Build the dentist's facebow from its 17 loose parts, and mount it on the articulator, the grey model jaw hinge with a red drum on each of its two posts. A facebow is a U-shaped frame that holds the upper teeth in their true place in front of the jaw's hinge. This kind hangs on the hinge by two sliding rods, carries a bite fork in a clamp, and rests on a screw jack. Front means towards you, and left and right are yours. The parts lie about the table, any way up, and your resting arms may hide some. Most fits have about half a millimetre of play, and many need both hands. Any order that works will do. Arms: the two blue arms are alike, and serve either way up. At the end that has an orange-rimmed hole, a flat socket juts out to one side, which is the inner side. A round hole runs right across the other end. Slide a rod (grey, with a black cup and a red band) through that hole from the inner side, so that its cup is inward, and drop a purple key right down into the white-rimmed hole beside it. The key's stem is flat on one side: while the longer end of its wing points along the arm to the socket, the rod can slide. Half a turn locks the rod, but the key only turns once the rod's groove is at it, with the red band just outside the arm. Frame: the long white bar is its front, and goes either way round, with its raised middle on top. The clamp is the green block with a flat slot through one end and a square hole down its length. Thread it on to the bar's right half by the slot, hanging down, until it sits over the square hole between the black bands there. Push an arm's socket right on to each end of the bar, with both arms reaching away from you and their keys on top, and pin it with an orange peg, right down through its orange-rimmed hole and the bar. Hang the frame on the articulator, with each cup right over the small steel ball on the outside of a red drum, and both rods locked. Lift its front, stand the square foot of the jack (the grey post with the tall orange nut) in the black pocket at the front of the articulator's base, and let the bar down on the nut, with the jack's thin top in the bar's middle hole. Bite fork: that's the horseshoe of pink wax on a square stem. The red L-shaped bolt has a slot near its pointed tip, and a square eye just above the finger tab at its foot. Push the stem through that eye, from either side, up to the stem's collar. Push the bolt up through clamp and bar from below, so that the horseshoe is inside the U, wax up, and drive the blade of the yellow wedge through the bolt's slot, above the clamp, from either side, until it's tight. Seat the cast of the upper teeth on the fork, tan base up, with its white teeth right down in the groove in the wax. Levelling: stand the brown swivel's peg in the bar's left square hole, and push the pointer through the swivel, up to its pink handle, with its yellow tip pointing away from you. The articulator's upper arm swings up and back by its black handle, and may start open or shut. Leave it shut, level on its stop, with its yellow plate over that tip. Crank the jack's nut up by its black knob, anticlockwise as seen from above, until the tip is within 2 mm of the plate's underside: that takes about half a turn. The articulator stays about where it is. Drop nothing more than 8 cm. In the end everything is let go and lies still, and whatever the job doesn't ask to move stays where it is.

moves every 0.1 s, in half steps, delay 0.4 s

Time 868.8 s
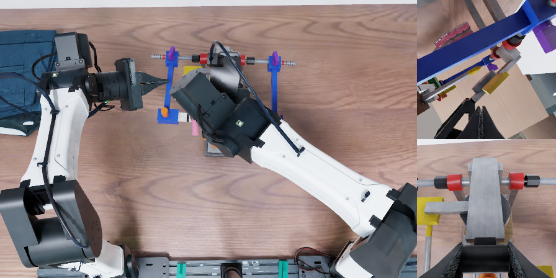C571 R506667334504560580600501494032 L477665341587537533487451586000

R485618457456490494490
R485618457456492494490
R489618459456492494490
R491618460458492495490
R491618460458492495490
R491618460458492495490
R491618460458492495490
R491618460459492493490
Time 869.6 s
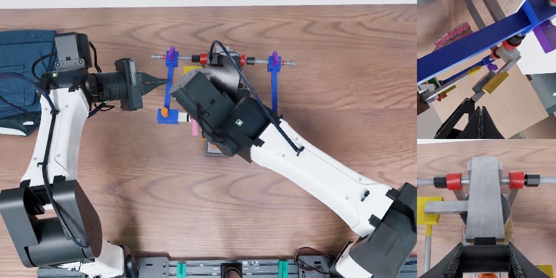C571 R506667334504560580600501494032 L477665341587537533487451586000

R491618460459492493490
R491618462458492495490
R491618462458492495490
R491618462459492493490
R491618462459492493490
R491618462458492495490
R500500500500500500490
hold
R500506498
R501510496
R501506496
R500502498498500500490
R500500500
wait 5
R509498496508502499490
R518496489516504501490
R521502485518504499490
R519504487519504497490
R519502487518504499490
R519504487518504499490
